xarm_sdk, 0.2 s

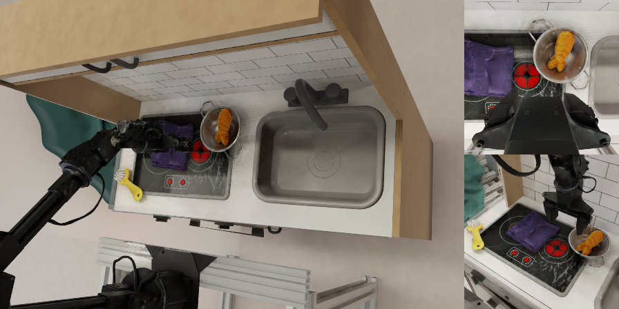R 279 -14 114, 17 -3 -98, 0 -100 3, 56. Camera 152 -501 696, 16 52 -84, 10 -85 -51
arm.set_servo_cartesian([279.4, -13.8, 113.8, 178.1, -10.0, 0.3])
arm.set_gripper_position(850)

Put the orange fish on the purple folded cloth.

arm.set_servo_cartesian([288.5, -20.0, 107.6, 178.7, -8.7, -1.9])
arm.set_gripper_position(784)
